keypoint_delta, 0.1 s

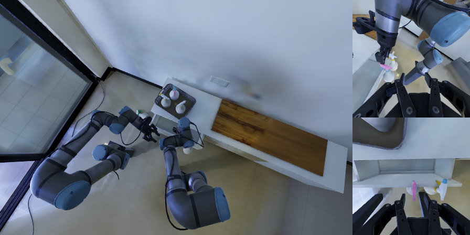R 31 1133 155, -5 99 -11, 91 0 -40, 56. L -145 983 108, 68 48 -55, -28 -53 -80, 60. Camera 1640, 0 96 26, 100 0 0

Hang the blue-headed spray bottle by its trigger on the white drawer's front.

R500500500504500498496500502 L507490518492511502495501496
